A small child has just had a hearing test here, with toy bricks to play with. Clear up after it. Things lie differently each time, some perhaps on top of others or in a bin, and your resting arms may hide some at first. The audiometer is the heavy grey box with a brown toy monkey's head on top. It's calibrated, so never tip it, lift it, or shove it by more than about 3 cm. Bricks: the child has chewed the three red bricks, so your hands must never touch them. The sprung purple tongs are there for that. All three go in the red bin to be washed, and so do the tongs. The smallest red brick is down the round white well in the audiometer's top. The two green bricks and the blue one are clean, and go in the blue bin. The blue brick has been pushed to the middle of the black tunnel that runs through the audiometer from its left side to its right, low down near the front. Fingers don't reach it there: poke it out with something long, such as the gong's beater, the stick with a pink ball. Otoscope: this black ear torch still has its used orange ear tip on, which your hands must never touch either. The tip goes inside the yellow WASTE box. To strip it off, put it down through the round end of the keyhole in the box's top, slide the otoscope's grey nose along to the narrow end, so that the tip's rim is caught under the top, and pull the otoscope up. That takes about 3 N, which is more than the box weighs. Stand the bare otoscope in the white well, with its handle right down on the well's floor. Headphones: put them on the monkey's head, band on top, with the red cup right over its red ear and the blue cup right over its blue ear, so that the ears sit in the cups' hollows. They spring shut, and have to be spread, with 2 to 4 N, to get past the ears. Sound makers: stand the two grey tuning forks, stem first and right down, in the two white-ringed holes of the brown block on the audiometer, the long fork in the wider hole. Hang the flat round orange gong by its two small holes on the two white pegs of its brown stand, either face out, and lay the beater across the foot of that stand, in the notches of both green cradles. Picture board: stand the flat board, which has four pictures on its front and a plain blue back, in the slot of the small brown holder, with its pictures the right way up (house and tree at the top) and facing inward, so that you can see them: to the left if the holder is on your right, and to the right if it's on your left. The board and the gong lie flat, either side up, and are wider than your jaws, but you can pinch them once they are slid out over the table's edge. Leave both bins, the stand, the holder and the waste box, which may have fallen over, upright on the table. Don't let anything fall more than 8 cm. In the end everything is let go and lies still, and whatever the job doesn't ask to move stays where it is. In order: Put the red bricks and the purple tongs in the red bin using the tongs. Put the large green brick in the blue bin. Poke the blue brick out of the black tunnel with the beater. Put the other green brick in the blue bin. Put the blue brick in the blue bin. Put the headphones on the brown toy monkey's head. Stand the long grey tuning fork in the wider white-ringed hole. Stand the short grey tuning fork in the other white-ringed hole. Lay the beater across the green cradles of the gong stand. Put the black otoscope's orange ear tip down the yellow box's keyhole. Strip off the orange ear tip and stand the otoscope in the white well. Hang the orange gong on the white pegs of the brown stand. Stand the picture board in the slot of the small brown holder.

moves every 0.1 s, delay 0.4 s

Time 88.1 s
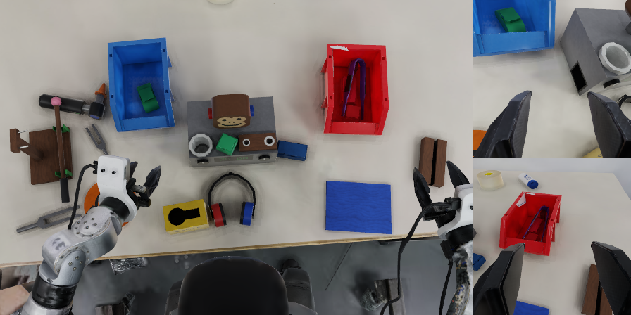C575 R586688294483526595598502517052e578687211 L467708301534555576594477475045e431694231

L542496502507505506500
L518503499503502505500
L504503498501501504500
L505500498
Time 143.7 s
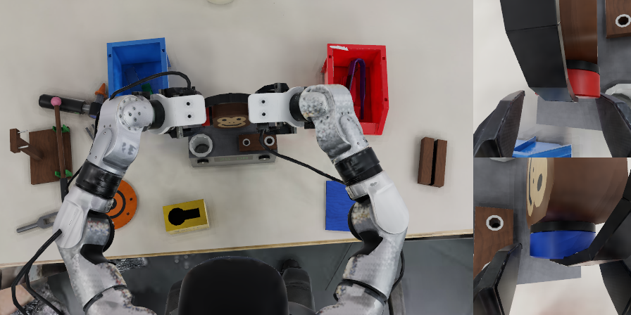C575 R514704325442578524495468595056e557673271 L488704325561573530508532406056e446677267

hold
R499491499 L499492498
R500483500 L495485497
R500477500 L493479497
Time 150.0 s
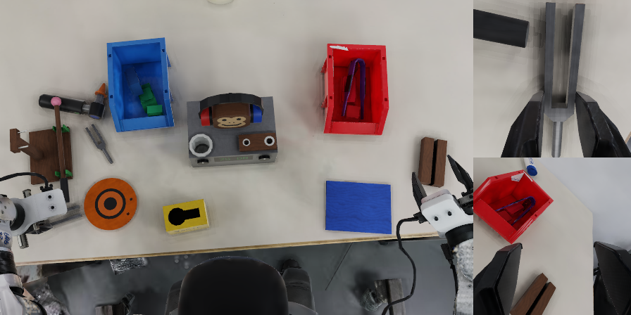C575 R586688295483526595573439530056e581676207 L411733277516599504533499406023e424675236

L503476503
L503489503
L502496502
L501497502
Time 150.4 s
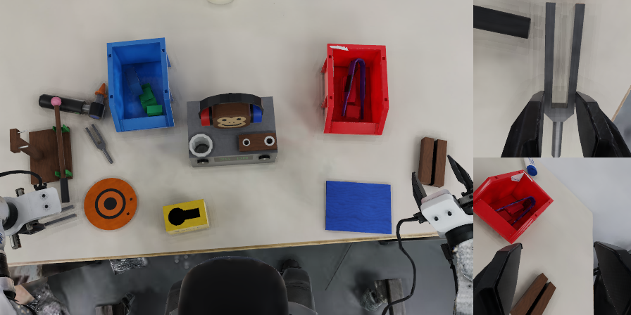C575 R586688295483526595573439530056e581676207 L410725276515599503533498406023e424671235

L501497502
L500497502
L500498501
L500498501
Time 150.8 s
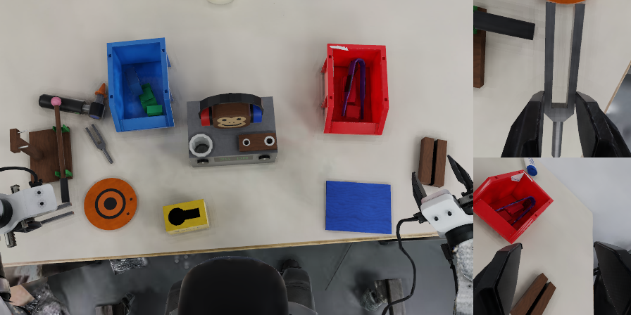C575 R586688295483526595573439530056e581676207 L411721277515599503533498406023e423668234

hold
hold
hold
L523499510508499486490
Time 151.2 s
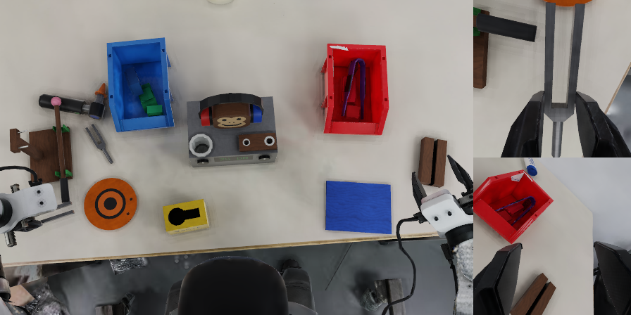C575 R586688295483526595573439530056e581676207 L411721277516599504534498406023e423668234

L546498519516497473490
L566490525522496465490
L573481527524496464490
L576473527525497466490
L575468528526497468490
L575467524525496470490
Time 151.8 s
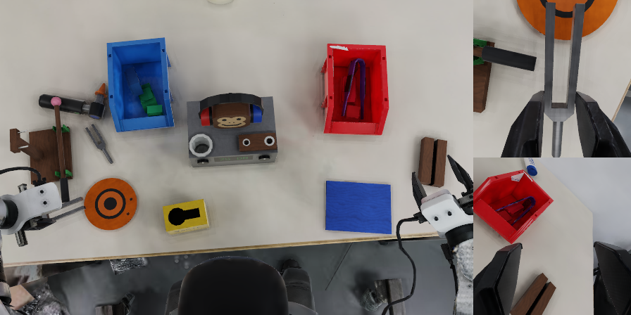C575 R586688295483526595573439530056e581676207 L419722280533593514536501407023e423669232

L574466523524495471490
L568470518520494474490
L561472515517494477490
L554479510512494480490
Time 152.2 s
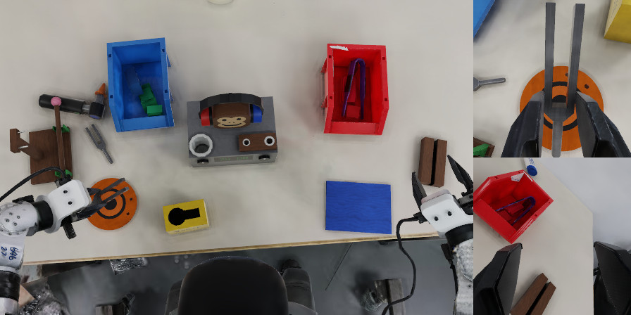C575 R586688295483526595573439530056e581676207 L445715288563567538543510410023e423671227

L550481509510494482490
L544485507509495485490
L541487505508495486490
L538489506507495488490
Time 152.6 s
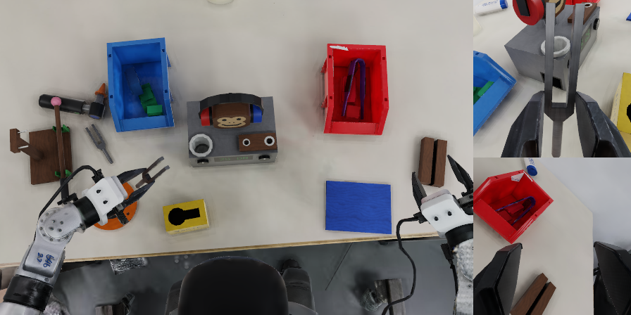C575 R586688295483526595573439530056e581676207 L468705295575533557555517418023e424680225

L539489507506495488490
L536490506505495489490
L534491505505496490490
L533492505504496492490
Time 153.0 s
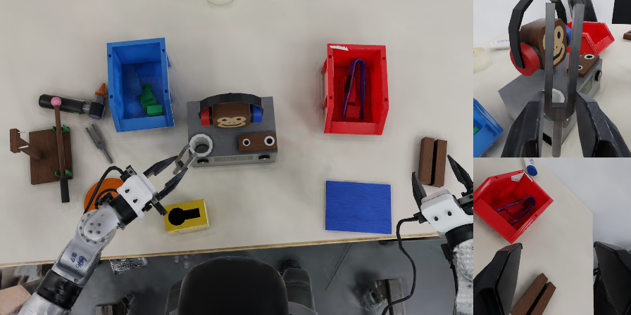C575 R586688295483526595573439530056e581676207 L482699300574511566565515425023e428690228

L533492506504495492490
L533494506503494493490
L533494507503494493490
L535496508503493494490
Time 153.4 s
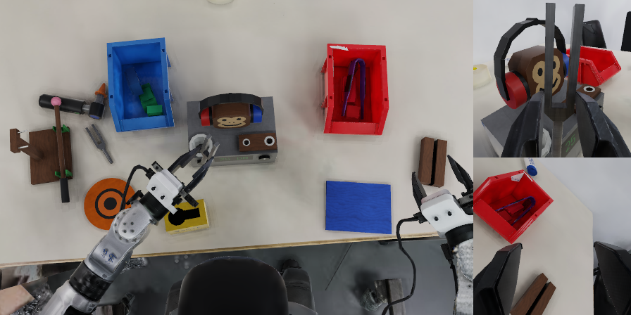C575 R586688295483526595573439530056e581676207 L493695304569497572572510431023e435700233

L537497509503493493490
L545502513501489494490
L552505517500486494490
L539503509500491497490
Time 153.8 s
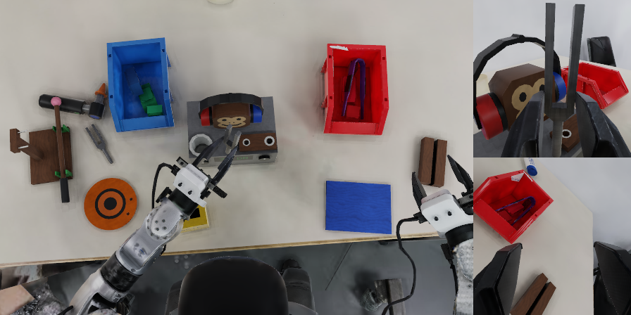C575 R586688295483526595573439530056e581676207 L503693308562489578579505439023e445706238

L521502501502497500490
L509496495503501500490
L510491493503503498490
L511491493502503498490
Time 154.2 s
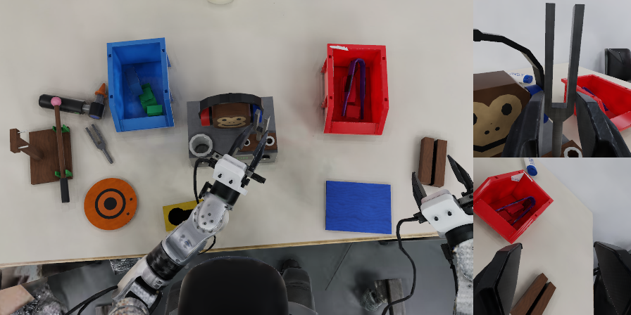C575 R586688295483526595573439530056e581676207 L517695314548486587587498452023e460711244

L511491493502503498490
L508492494503502499490
L505493496502502499490
L503495498
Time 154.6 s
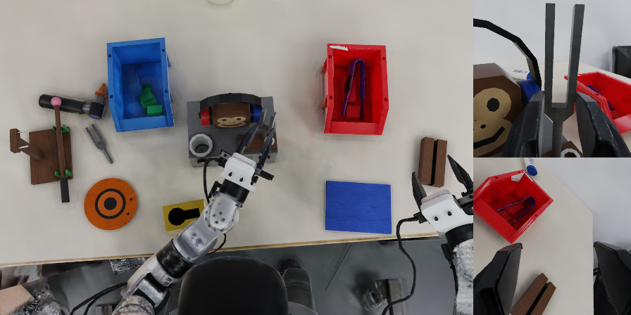C575 R586688295483526595573439530056e581676207 L518697316545486588589499454023e464711245

L502497499
hold
hold
hold
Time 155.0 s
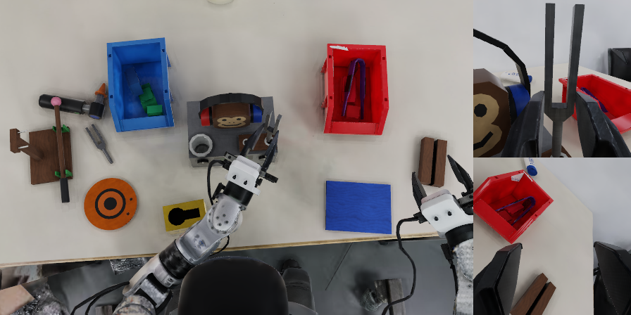C575 R586688295483526595573439530056e581676207 L520695314547484587588499453023e464711245

L500503499501500499490
L500506498502500498490
L499508497502500498490
L499507498
L499503499
L499502500
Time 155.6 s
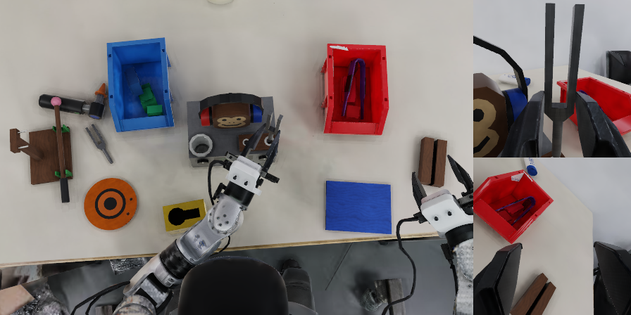C575 R586688295483526595573439530056e581676207 L520694314547483587588498452023e465711245

L499503500
L499503500
L499502500
L499502500
